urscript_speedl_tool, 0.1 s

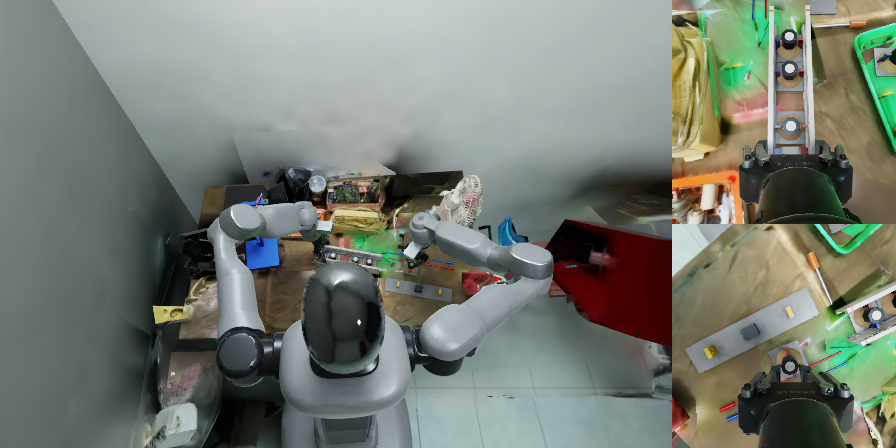R 263 1439 633, 0 100 1, -79 -1 61, 28. L -66 1476 692, 26 96 -5, -20 0 -98, 65. Camera 1502, -2 87 49, 100 2 0

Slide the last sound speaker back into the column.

speedl(in_tool([0.072, 0.096, 0.035, -0.03, -0.03, 0.16]), a=5) # right
rq_move(255) # right
speedl(in_tool([0.000, 0.000, 0.000, 0.00, 0.00, 0.00]), a=5) # left
rq_move(195) # left
